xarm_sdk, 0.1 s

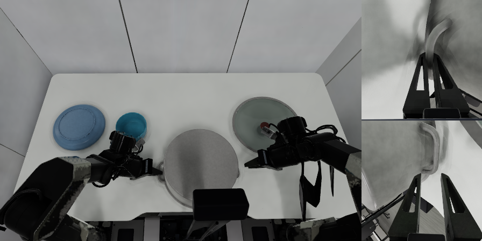R 207 -183 64, 1 65 -76, 3 -76 -65, 25. L 197 117 18, 1 -75 -66, 0 -66 75, 9. Camera 6 53 764, 47 -2 -88, -1 -100 1
right.set_servo_cartesian([207.4, -183.0, 63.7, -139.7, -1.3, 0.8])
right.set_gripper_position(216)
left.set_servo_cartesian([196.8, 117.2, 18.3, 131.2, -0.3, 0.4])
left.set_gripper_position(82)

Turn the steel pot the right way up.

right.set_servo_cartesian([210.6, -174.7, 47.2, -139.9, -0.5, 1.5])
right.set_gripper_position(213)
left.set_servo_cartesian([196.9, 117.2, 18.3, 131.2, -0.3, 0.4])
left.set_gripper_position(0)
